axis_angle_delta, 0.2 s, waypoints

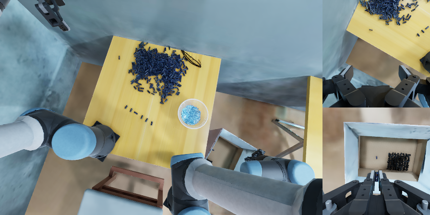R 307 -436 -72, 0 0 -100, -100 -8 0, 7. L 311 430 340, 0 2 -100, -66 -75 -1, 85. Camera 167 -12 719, 17 12 -98, 54 -84 -1

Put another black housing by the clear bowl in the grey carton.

right position: 0.0 -0.1 0.3; rotation: -0.99 0.04 -0.16 0.1; gripper: 3.1
left position: 0.0 0.0 0.0; rotation: 0.12 -0.99 -0.01 0.1
